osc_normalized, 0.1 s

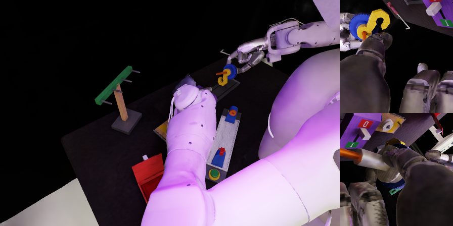R 410 -101 213, -3 57 -82, -100 6 8, 14, tips -53 -84 193, -47 -102 193, -28 -77 100, -9 -79 93, 10 -87 83. L 426 83 211, 8 -74 -66, 98 19 -9, 54, tips -56 65 199, -54 128 200, -23 75 103, -3 77 97, 16 85 87. Camera 59 525 703, 52 -42 -75, -63 -78 -1

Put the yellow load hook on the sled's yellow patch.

[0.000, 0.000, 0.000, 0.000, 0.000, 0.000, 1.00, 0.000, 0.000, 0.000, 0.000, 0.000, 0.000, 0.000, 0.000, 0.000, 0.000, 0.000, 0.000, 0.000, 0.000, 0.000, -0.031, -0.077, 0.048, -0.142, 0.065, 0.025, -0.20, 0.000, 0.000, 0.000, 0.000, 0.000, 0.000, 0.000, 0.000, 0.000, 0.000, 0.000, 0.000, 0.000, 0.000, 0.000]
